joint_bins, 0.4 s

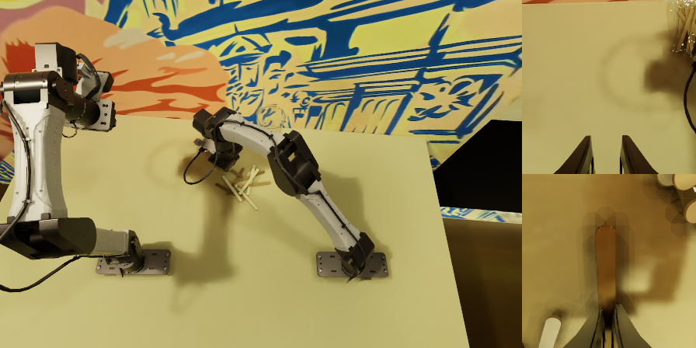R joints 50 146 127 -71 0 -8, 317 64 16, 0 0 -100, 84 -54 0, 8. L joints 7 77 98 -86 5 11, 270 329 314, 43 -3 -90, -8 -100 0, 19. Camera -192 -32 925, 47 -2 -88, 1 -100 2

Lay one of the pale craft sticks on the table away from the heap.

122 87 69 145 130 151 15 95 128 111 134 119 110 50
